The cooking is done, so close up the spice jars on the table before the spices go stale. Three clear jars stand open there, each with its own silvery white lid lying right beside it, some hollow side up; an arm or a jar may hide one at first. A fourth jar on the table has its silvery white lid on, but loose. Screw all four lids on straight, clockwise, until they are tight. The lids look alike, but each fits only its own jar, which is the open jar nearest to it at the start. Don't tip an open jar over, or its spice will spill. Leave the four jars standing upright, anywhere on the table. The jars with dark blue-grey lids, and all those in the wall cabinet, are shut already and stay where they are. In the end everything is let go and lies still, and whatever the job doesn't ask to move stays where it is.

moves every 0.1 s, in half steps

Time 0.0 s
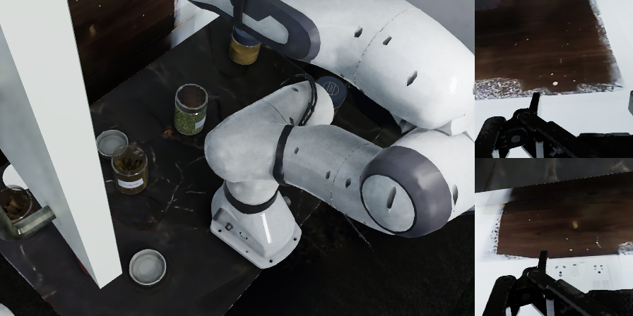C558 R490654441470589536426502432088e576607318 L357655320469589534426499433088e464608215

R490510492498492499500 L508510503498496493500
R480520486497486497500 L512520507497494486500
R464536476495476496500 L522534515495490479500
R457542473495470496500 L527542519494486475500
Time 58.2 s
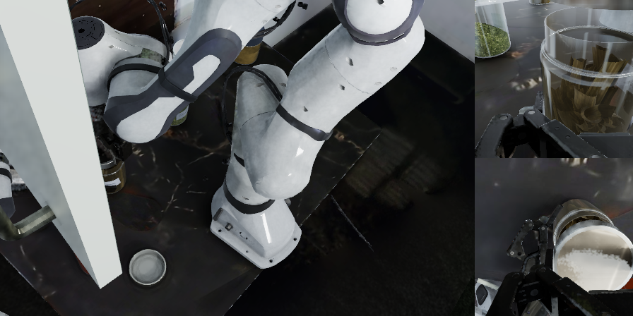C558 R460719380500600501583500445077e555583374 L464743382591530529530500405081e401611321

R490508498
R492506499
R496504500
hold
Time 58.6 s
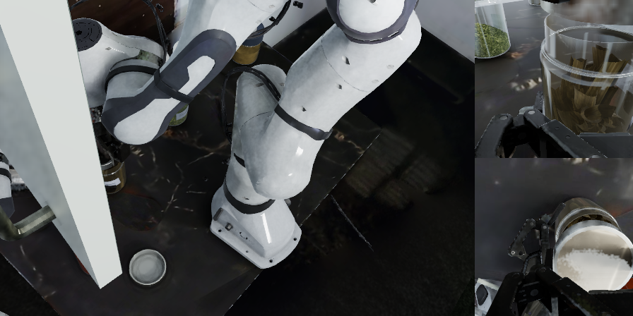C558 R460720380500600501583500445077e553583374 L465743382591530528530500404081e401611321

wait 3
R504510501
R505518504
R507522505
R504514506
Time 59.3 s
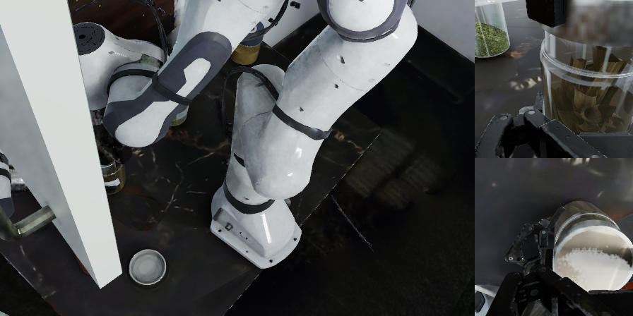C558 R460722381500600500583500444077e551582374 L464743381591530528529500404081e401611321

R504512501
R502516501
R498516499
R498510499
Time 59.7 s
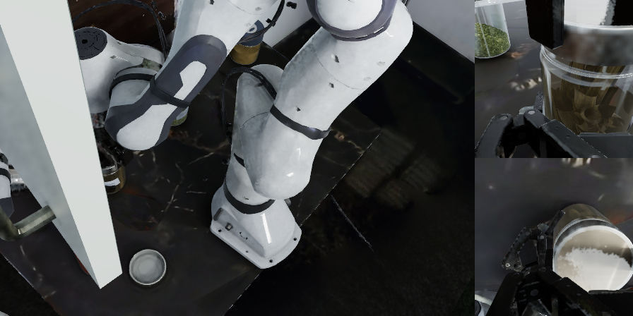C558 R461725381500600500583500444077e548582374 L464743381591530528530500404081e401611321

R501506498
R501508498
R501508498
R501506498
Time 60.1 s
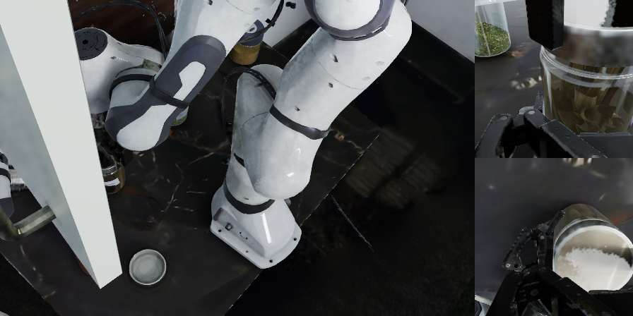C558 R460726381500600500583501444077e547582374 L464743382591530528530500405081e401611321

R501506498
R501506498
R501506498
R501506498
R501506498
R501506498
R501508498
R501508498
R501506498501536498490
R501502498501574498490
R499498497503582499490
R498498499502582501490 L497504497
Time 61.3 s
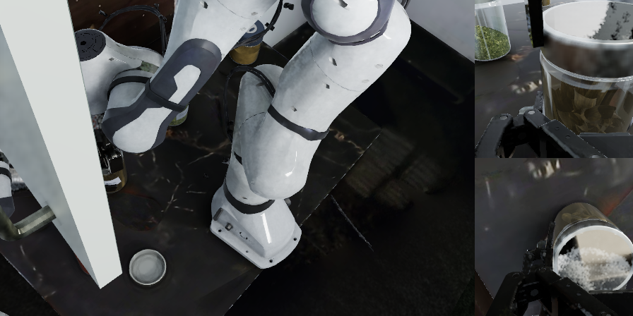C558 R461726381501600500551500414077e546582372 L465742382591529528529501404081e401611321

R496504499501584503490 L497504497
R496508499502584501490 L497506497
R497508501502582501490 L499504497
R499506502500584500490
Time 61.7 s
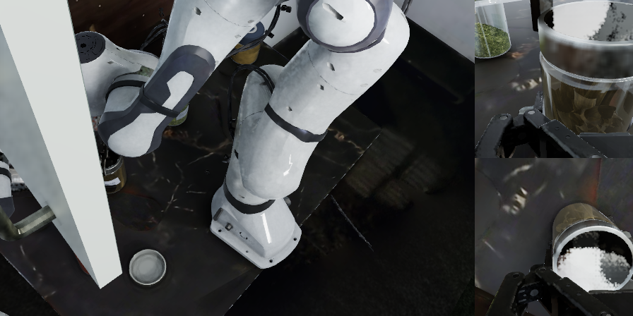C558 R461727381501600500490500401077e544581368 L464743382591530528530500405081e401611321

R499502502502584501490
R499504502502584501490
R499506502502584501490
R499510504500584500490 L500502496
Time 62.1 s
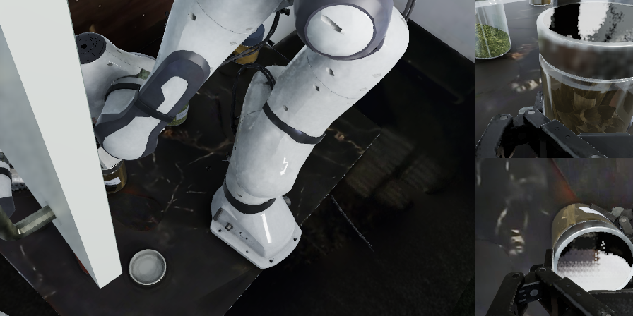C558 R461727380500600500434500425077e544581365 L465743382591530528530500405081e401611321

R500500500500500500490
R500500500500500500490 L496502499
R498500499502490501490 L497504497
L496502499
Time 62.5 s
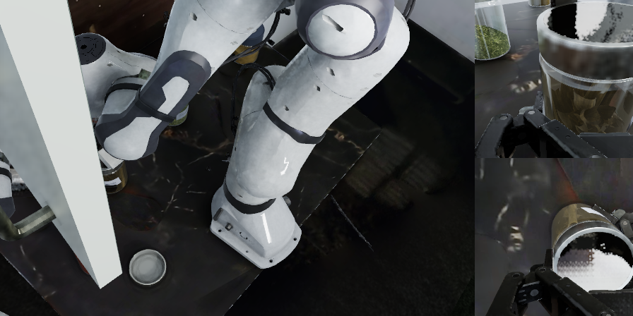C558 R461727380500600500437500422077e544581366 L465743382591529528530500404081e401611321

L496502499
L496502499
R500500500500512500490 L496502499
R500500500500524500490 L496502499
R500500500500528500490 L496502499
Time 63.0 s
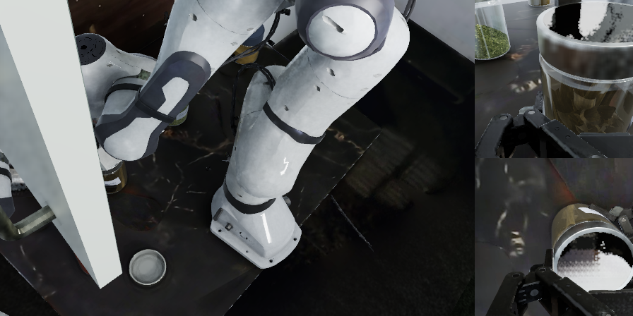C558 R461727380500600500428500430077e544581365 L465742382591530528529500404081e401611321

R499500502500530500490 L498502499
R501500503500518500490
hold
hold
